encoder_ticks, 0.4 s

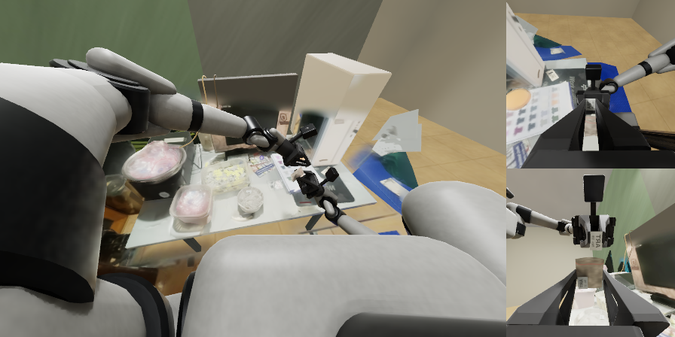R joints 7 41 -23 -92 76 -30 -92, 425 -117 206, 10 76 64, 99 -4 -10, 41. L joints -82 25 -93 -90 70 2 -32, 438 -138 262, -8 -83 -55, -99 4 9, 14. Torso joints 636. Base. Camera 62 58 620, 69 0 -72, 0 -100 0
2128,2514,1786,1001,2907,1711,1001,41,1111,2334,993,1022,2841,2067,1679,14,636,0,0,2048

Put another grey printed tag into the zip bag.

2128,2514,1786,1001,2907,1711,1001,36,1114,2337,991,1024,2838,2065,1679,12,636,0,0,2048
